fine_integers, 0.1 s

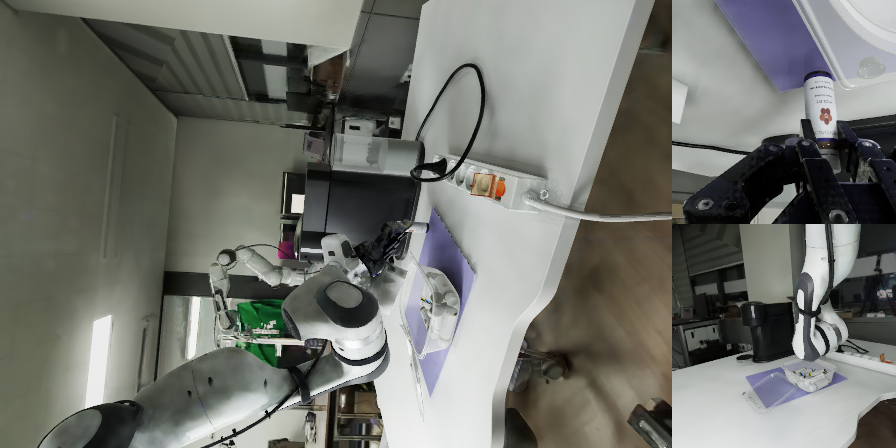R 761 -108 67, 66 -27 -70, 38 93 -1, 22. Camera 26 -475 310, 89 45 -10, -6 -11 -99
76136,-10769,6736,4485,23186,-1971,2198

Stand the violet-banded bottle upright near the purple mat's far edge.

76241,-10575,5828,4470,23112,-1892,2
